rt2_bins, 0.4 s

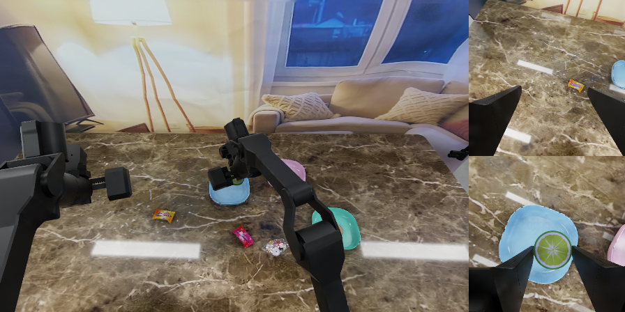R 513 -5 71, 35 15 -92, 41 -91 1, 45. L 327 311 251, 56 16 -81, 26 -97 -1, 86. Camera -2 1 722, 69 0 -73, 1 -100 1

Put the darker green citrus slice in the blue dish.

0 125 143 99 128 128 128 161 128 128 128 128 128 128 0
